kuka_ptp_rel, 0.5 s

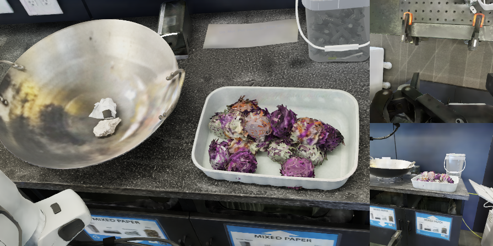R joints 8 -35 19 -156 0 108 17, 262 93 233, -17 -25 -95, -11 97 -24, 88. Camera 158 -196 873, 56 29 -78, 20 -96 -21

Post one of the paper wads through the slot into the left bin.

PTP_REL {A1 -2.40, A2 12.85, A3 0.35, A4 12.73, A5 -0.17, A6 13.48, A7 1.90}
